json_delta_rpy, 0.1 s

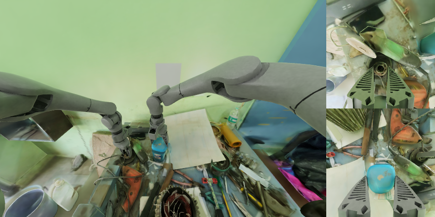R 513 58 155, 6 -4 -100, 26 97 -2, 98. L 500 297 54, 6 -3 -100, -37 -93 0, 48. Base. Camera 52 25 703, 86 1 -51, 1 -100 -1

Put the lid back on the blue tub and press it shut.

{"right": {"position": {"x": -0.6, "y": 0.7, "z": -2.8}, "rotation": {"roll": 0.1, "pitch": 0.1, "yaw": -0.1}, "grip": 0.62}, "left": {"position": {"x": 1.2, "y": -0.7, "z": 0.5}, "rotation": {"roll": -0.1, "pitch": -0.2, "yaw": 0.0}, "grip": 0.34}}
